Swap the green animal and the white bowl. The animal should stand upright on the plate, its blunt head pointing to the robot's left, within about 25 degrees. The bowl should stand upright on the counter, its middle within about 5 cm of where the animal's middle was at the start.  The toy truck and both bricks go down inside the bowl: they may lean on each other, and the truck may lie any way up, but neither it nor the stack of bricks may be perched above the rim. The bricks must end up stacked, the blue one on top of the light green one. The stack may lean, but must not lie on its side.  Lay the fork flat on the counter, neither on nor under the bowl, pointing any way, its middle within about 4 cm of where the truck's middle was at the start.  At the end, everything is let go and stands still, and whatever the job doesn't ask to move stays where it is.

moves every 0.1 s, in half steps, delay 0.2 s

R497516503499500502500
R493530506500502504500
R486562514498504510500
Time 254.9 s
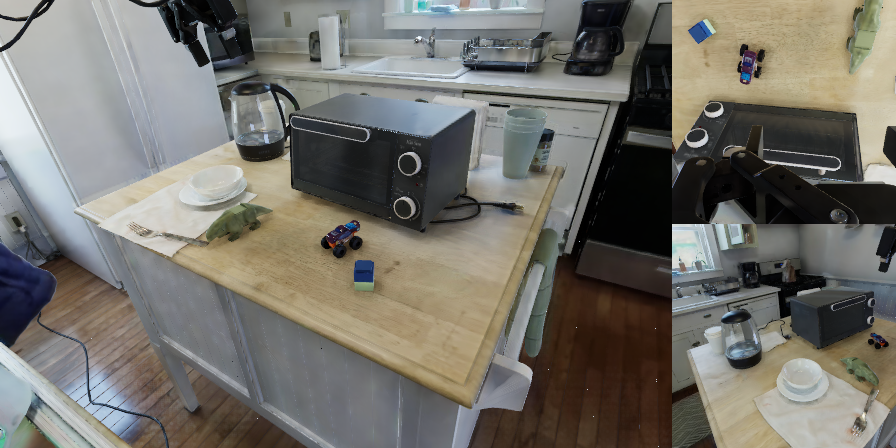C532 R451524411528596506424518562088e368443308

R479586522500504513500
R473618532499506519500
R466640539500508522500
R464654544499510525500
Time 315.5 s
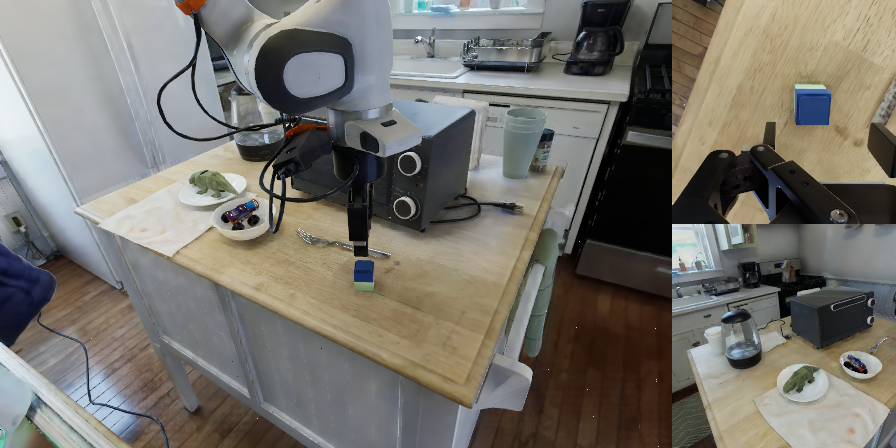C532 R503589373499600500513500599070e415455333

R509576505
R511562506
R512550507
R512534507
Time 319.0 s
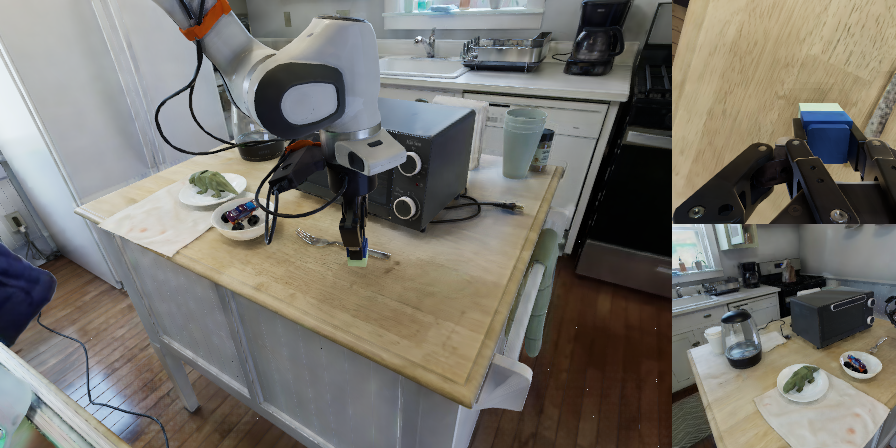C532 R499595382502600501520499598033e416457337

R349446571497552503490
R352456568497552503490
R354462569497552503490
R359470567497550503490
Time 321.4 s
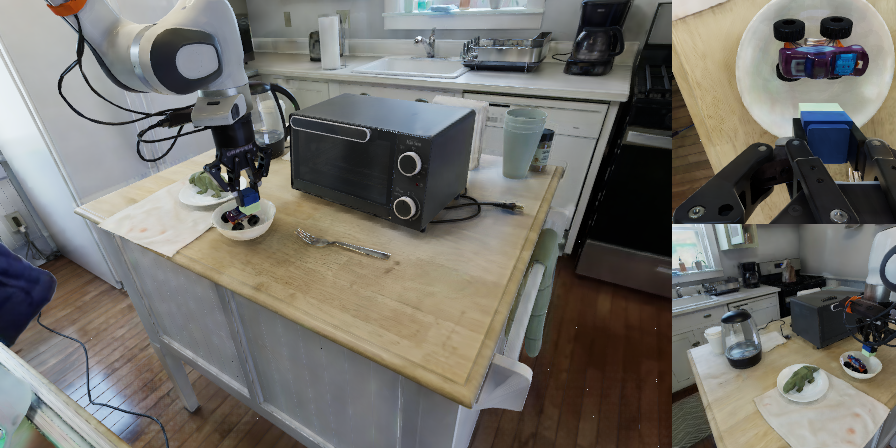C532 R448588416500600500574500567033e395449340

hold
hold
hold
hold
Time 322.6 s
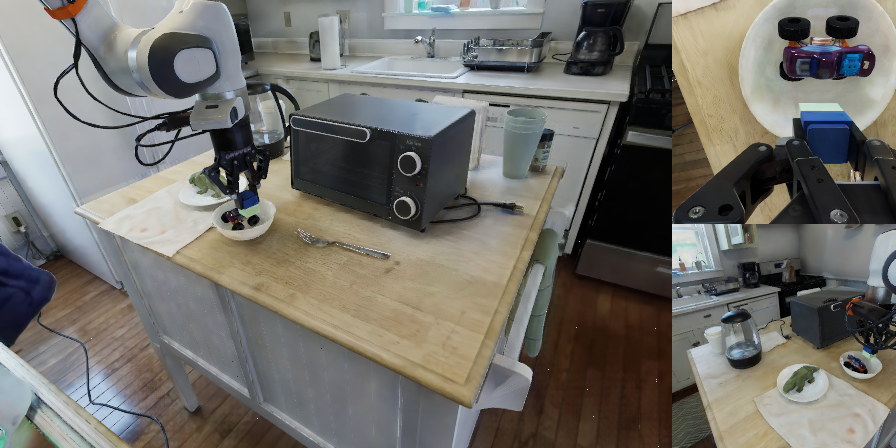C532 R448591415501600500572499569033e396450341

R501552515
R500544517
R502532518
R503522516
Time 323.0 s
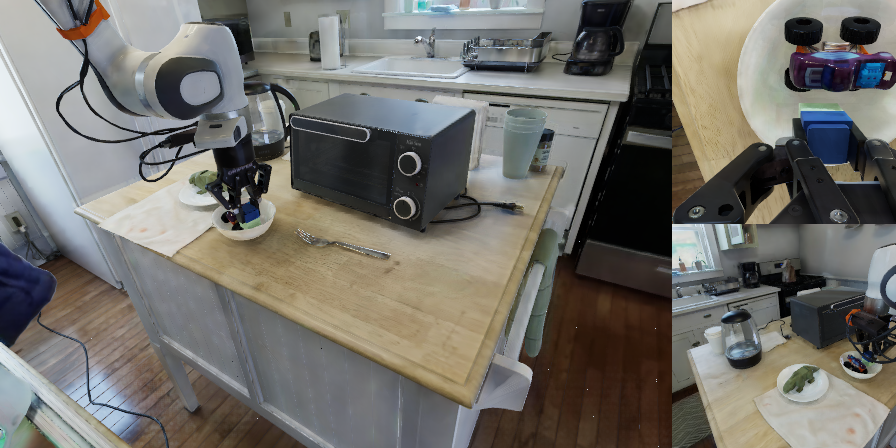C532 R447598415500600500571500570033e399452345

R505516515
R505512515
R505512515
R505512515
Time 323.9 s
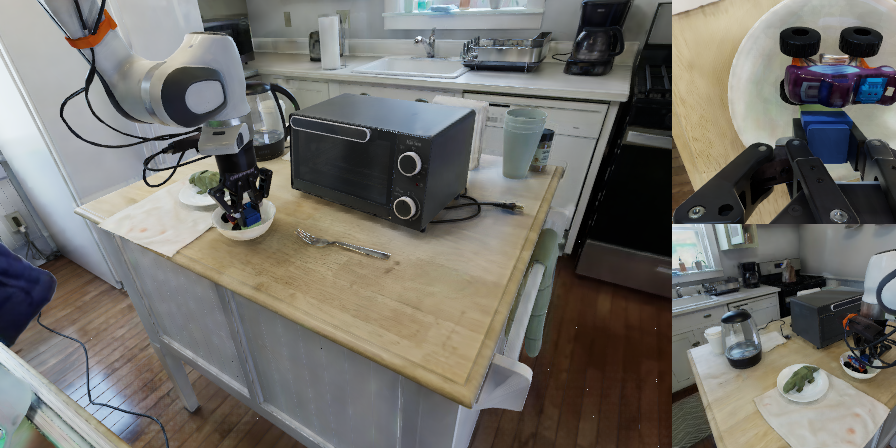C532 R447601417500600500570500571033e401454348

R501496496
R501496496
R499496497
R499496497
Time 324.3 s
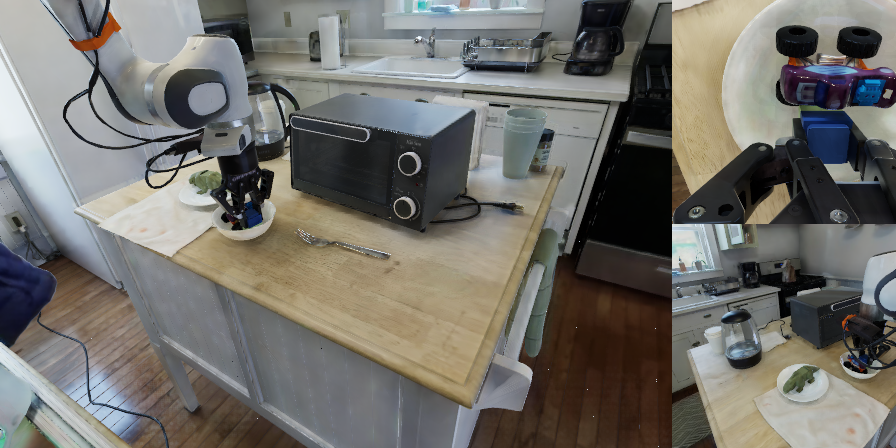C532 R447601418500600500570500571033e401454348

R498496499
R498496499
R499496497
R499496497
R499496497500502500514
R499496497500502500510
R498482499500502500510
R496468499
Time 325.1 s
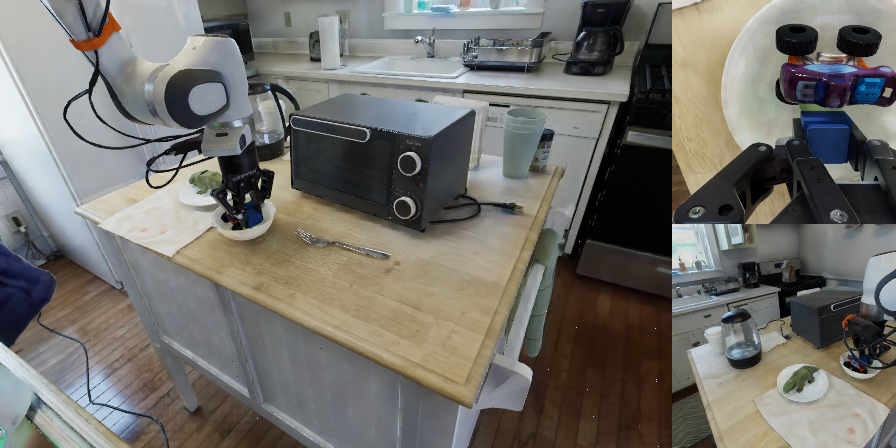C532 R448601418500600500570500571036e401454348

R495452496
R492442493
R491430490
R487422489
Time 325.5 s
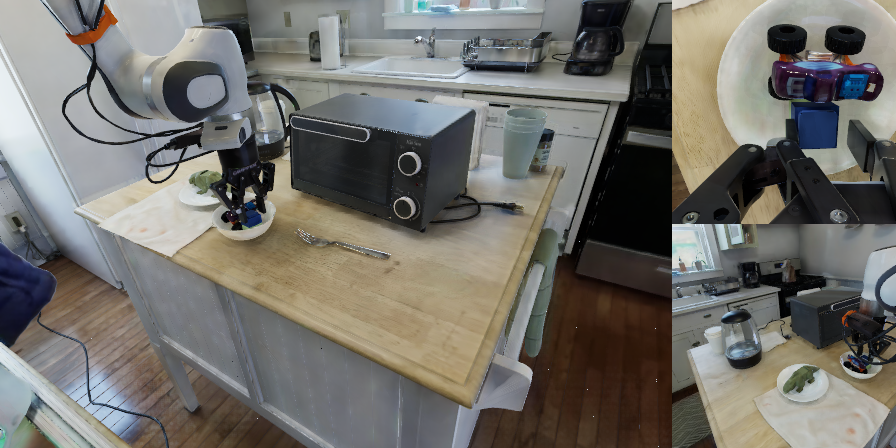C532 R449597419502600501570498571043e400453346

R487412489
R485404490
R486416491
R486430492
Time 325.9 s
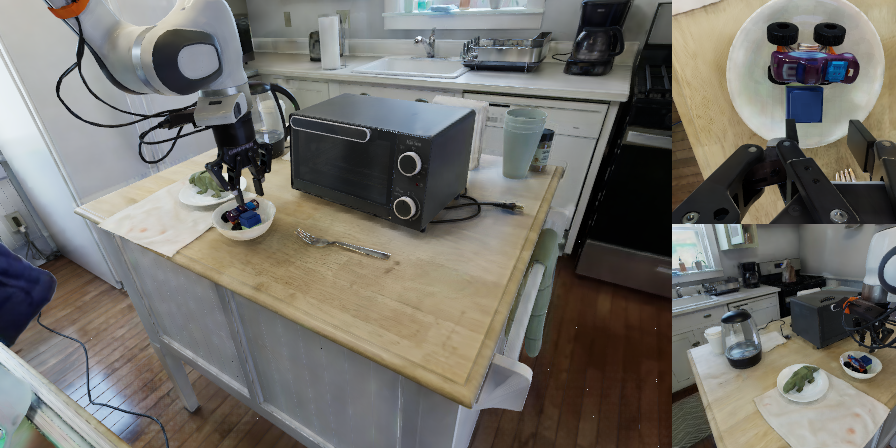C532 R449585418502600501570498571043e394449340

R487458495
R487482495498500506500
R488496498498500506500
R489504496496500505500
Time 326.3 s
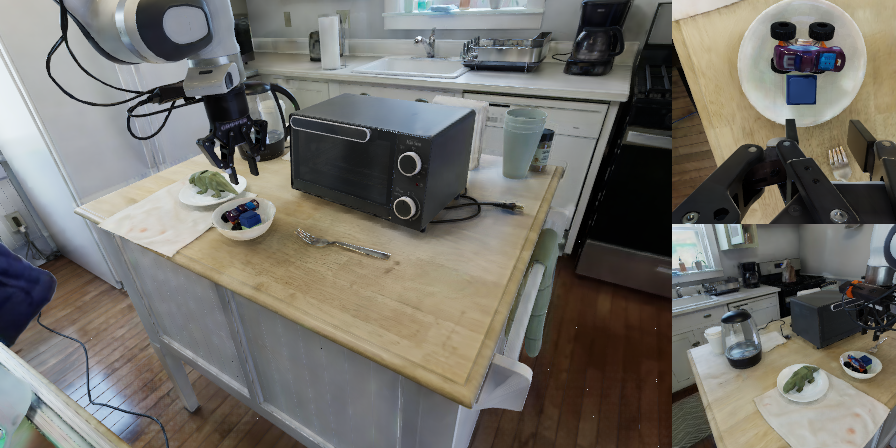C532 R449575418503600502570497571043e390446335

R489504496496500505500
R489504496496500505500
R492504499
R495502502
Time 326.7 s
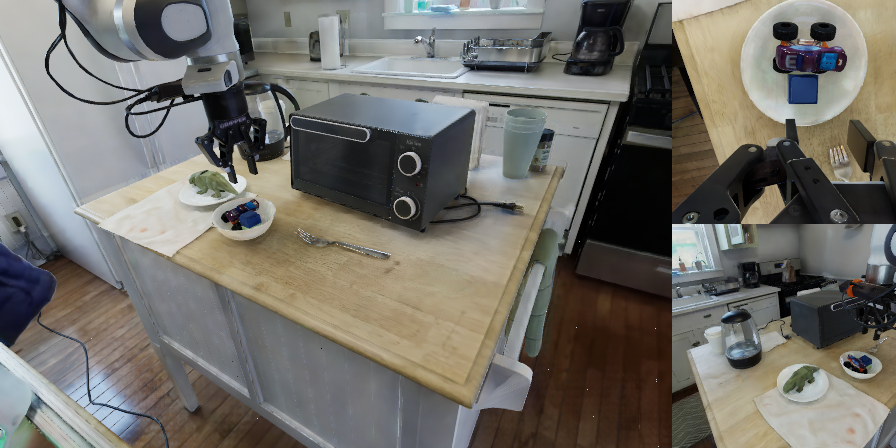C532 R448576417502600501570498571043e390446334

hold
hold
R504500501
R506500502
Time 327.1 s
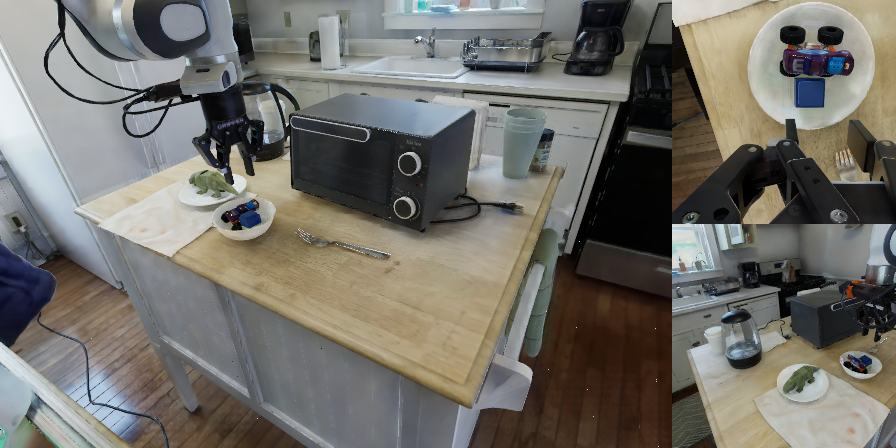C532 R447576417501600500570499571043e390446334

R504502501
R504502500
R504504500
hold
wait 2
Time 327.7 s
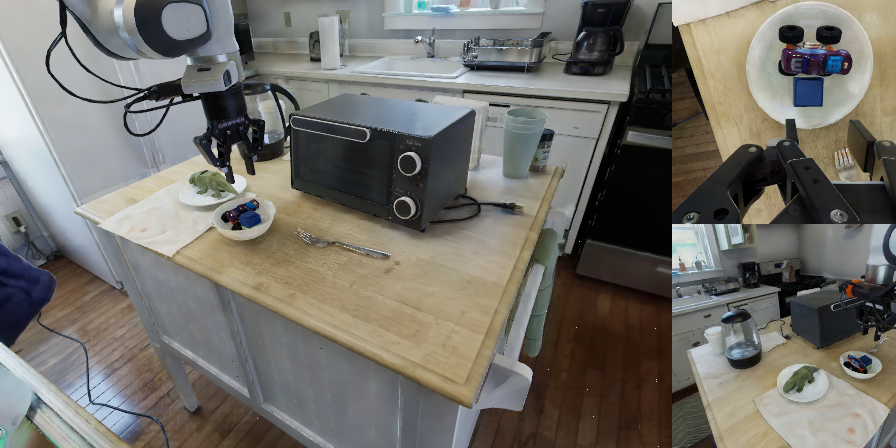C532 R447576417501600500570500571043e390446334

hold
hold
hold
hold
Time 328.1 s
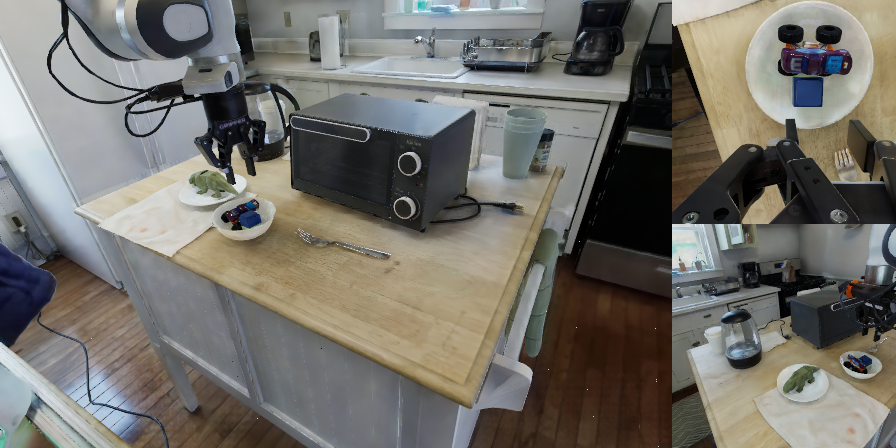C532 R447576417501600500570500571043e390446335

hold
hold
hold
hold
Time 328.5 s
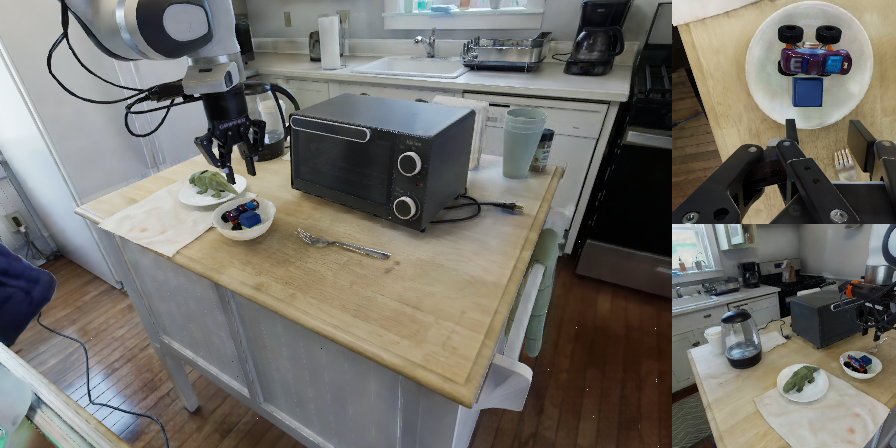C532 R447576417501600500570500571043e390446335

hold
hold
hold
hold
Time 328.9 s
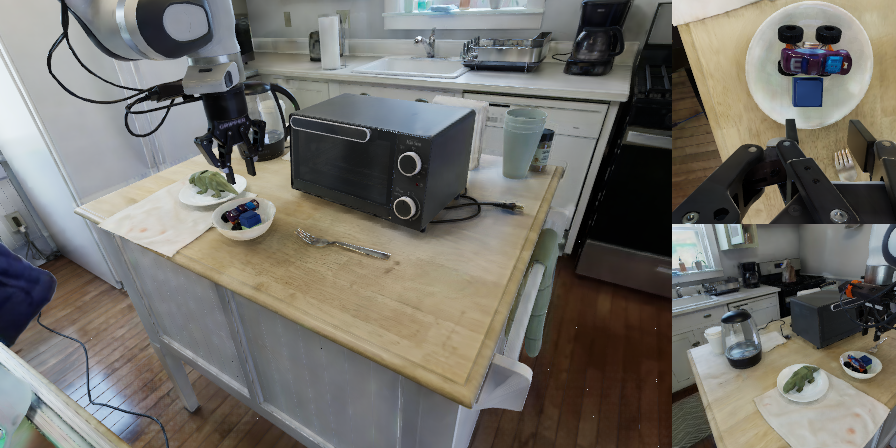C532 R447576417501600500570500571043e390446335

hold
hold
hold
hold
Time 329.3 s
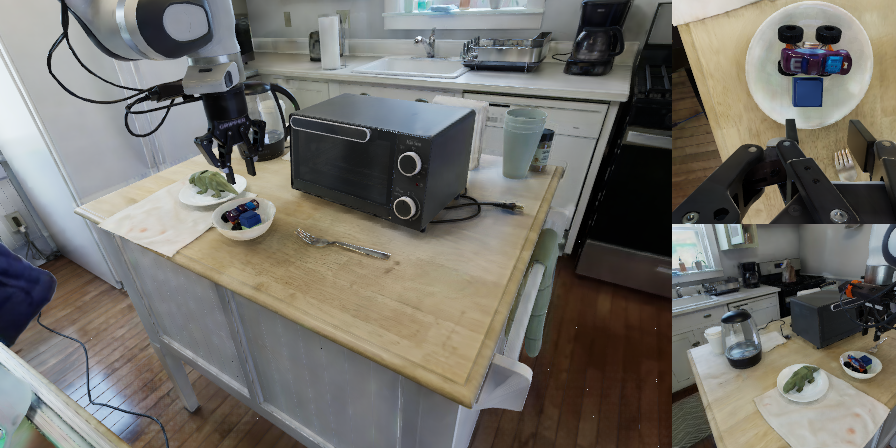C532 R447576417501600500570500571043e390446335

done
